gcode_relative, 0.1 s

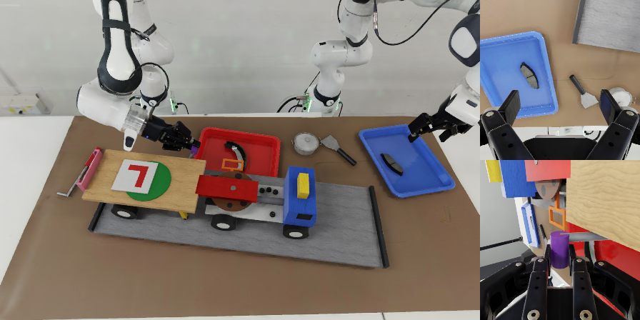R 473 -179 214, 10 86 -50, -9 -49 -87, 23. L 547 484 322, -10 -1 -99, 0 -100 1, 87. Camera 1029 -78 907, -58 5 -81, 4 100 3

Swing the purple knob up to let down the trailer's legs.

T1 G91 G1 X0.0 Y0.0 Z0.0 A0.1 B-0.1 C0.0 S0.1
